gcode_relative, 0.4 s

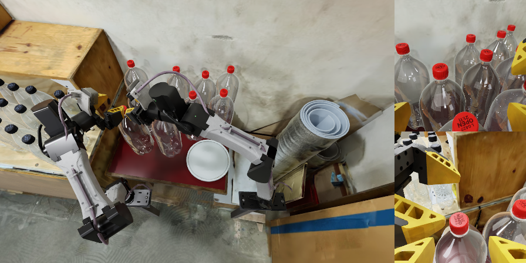R 234 215 400, 40 86 -31, 91 -42 1, 44. L 249 296 390, 80 -57 -18, -57 -82 5, 84. Camera -145 -4 913, 49 0 -87, 2 -100 1

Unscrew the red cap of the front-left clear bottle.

T1 G91 G1 X1.7 Y2.8 Z-1.7 A0.0 B-0.1 C-0.1 S44.4
T2 G91 G1 X9.4 Y-6.8 Z-27.8 A-2.7 B-2.1 C-0.7 S85.3
